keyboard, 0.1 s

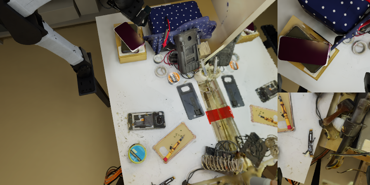R 104 510 -221, 34 91 21, 53 0 -85, 98. L -18 489 427, 27 94 20, 73 -7 -68, 98. Camera 743, 0 96 28, 100 0 0

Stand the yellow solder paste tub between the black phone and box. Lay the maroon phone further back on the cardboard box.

R> a7 f7 w8 q2 L> a1 f5 w2 k1 q4
